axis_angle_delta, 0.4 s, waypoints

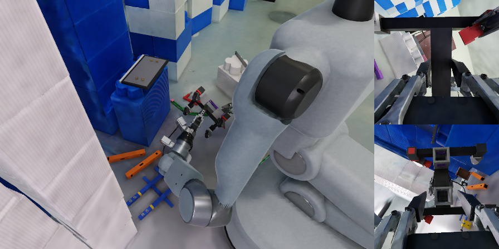R 318 -51 255, 38 92 9, 46 -10 -88, 57. L 363 11 268, 30 -92 25, -45 9 89, 34. Camera -143 566 1000, 50 -44 -75, -66 -75 0

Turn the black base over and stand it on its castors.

right position: 1.5 3.9 0.0; rotation: 0.57 0.82 -0.01 0.5; gripper: 5.8
left position: 0.0 -0.2 0.3; rotation: -0.75 -0.57 -0.33 0.4; gripper: 0.0
